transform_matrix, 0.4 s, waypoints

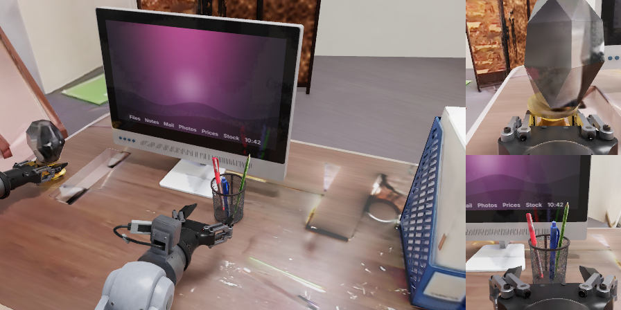R 516 -160 88, 94 25 -24, 26 -97 0, 89. L 451 364 35, 94 21 -26, 21 -98 0, 44. Camera 53 -554 637, 67 50 -55, 59 -80 0
right matrix: 0.230 0.258 0.939 0.516 0.066 -0.966 0.249 -0.160 0.971 0.004 -0.239 0.088; gripper: 0.089
left matrix: 0.260 0.214 0.942 0.451 0.052 -0.977 0.208 0.364 0.964 -0.005 -0.265 0.035; gripper: 0.044

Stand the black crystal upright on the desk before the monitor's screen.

right matrix: 0.230 0.257 0.938 0.516 0.066 -0.966 0.249 -0.160 0.971 0.005 -0.240 0.087; gripper: 0.090
left matrix: 0.242 -0.109 0.964 0.524 -0.022 -0.994 -0.107 0.221 0.970 0.004 -0.243 0.046; gripper: 0.000
